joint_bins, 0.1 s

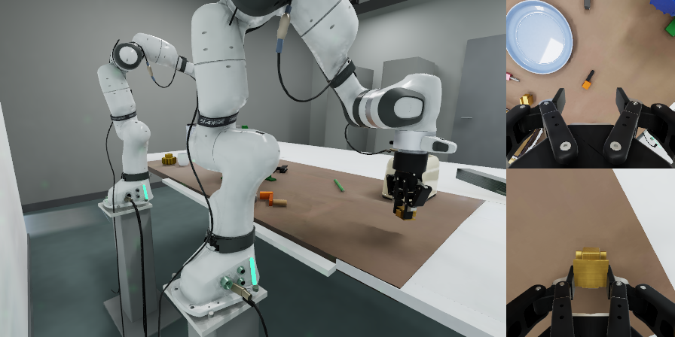R joints 8 -9 -44 -142 -9 135 6, 377 -665 65, -1 0 -100, -54 -84 0, 37. L joints -4 -16 -8 -121 -2 106 48, 475 340 265, 1 0 -100, -82 -57 -1, 67. Camera -346 -914 327, 62 75 -22, 77 -64 0

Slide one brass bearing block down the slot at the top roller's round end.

127 116 130 122 123 125 126 0 127 128 127 130 123 120 122 130
